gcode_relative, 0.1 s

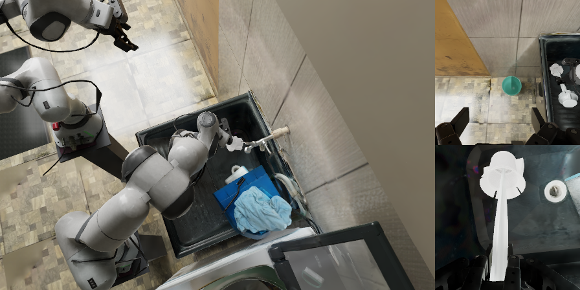R 515 23 763, 4 1 -100, -12 -99 -2, 24. L 347 350 1257, 48 3 -88, 1 -100 -3, 88. Camera 377 -398 2134, 11 28 -95, 93 -37 0

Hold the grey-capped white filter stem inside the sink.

T1 G91 G1 X-2.0 Y-1.5 Z14.4 A0.4 B-0.6 C0.9 S0.0
